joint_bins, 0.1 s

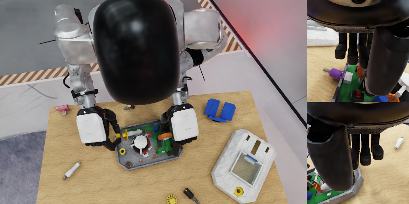R joints 19 -19 -5 -46 -54 4 3, 126 -112 230, 0 49 -87, 100 -5 -3, 14, tips 5 98 210, -9 157 198, -14 78 131, -32 80 122, -51 87 115. L joints -20 30 -56 -42 50 69 24, 164 60 225, 10 -64 -76, -99 -9 -6, 68, tips -51 -72 187, -71 -195 182, -50 -79 119, -66 -79 108, -83 -84 96. Camera 295 -6 895, -39 5 -92, 13 99 0

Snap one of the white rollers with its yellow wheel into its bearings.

128 128 128 129 128 128 128 0 128 128 128 128 128 128 128 128 128 128 128 128 128 128 128 128 128 128 128 128 128 128 106 128 128 128 128 128 128 128 128 128 128 128 128 128 128 128
